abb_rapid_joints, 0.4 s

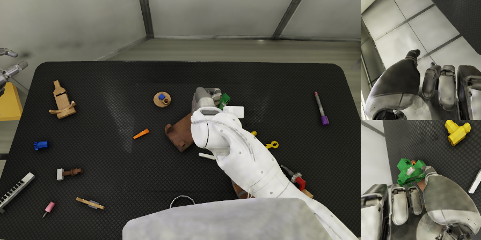R joints 43 -10 42 78 131 37 31, 563 -58 77, 51 -57 -65, -76 -65 -2, 48, tips -45 -69 201, -41 -124 201, -18 -77 99, 1 -78 93, 19 -85 82. L joints 80 -75 0 70 -30 0 1, 585 478 259, 61 -67 -42, 63 73 -26, 51, tips -52 69 199, -52 131 200, -21 74 101, -1 77 95, 18 83 84. Camera 176 52 786, 42 0 -91, 1 -100 0
T_ROB_R: MoveAbsJ [43.2,-9.5,41.5,78.5,131.4,37.0,31.0], vmax, fine, tool0;
T_ROB_R: g_MoveTo 47.9;
T_ROB_R: Set_thumb [-45.3,-68.7,201.3];
T_ROB_R: Set_index [-41.2,-123.8,201.1];
T_ROB_R: Set_middle [-18.5,-76.9,99.2];
T_ROB_R: Set_ring [1.3,-78.3,93.2];
T_ROB_R: Set_little [19.1,-84.8,82.0];
T_ROB_L: MoveAbsJ [80.0,-75.1,-0.5,69.8,-29.8,-0.3,0.5], vmax, fine, tool0;
T_ROB_L: g_MoveTo 50.9;
T_ROB_L: Set_thumb [-52.1,69.2,199.0];
T_ROB_L: Set_index [-51.9,131.0,200.4];
T_ROB_L: Set_middle [-21.0,74.2,101.4];
T_ROB_L: Set_ring [-1.0,76.8,94.7];
T_ROB_L: Set_little [17.5,83.0,83.5];

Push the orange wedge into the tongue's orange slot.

T_ROB_R: MoveAbsJ [43.5,-9.7,41.3,79.5,131.2,37.9,32.0], vmax, fine, tool0;
T_ROB_R: g_MoveTo 54.1;
T_ROB_R: Set_thumb [-46.1,-66.8,201.6];
T_ROB_R: Set_index [-41.9,-125.9,201.4];
T_ROB_L: g_MoveTo 50.3;
T_ROB_L: Set_thumb [-52.5,68.3,199.2];
T_ROB_L: Set_index [-52.1,131.4,200.4];
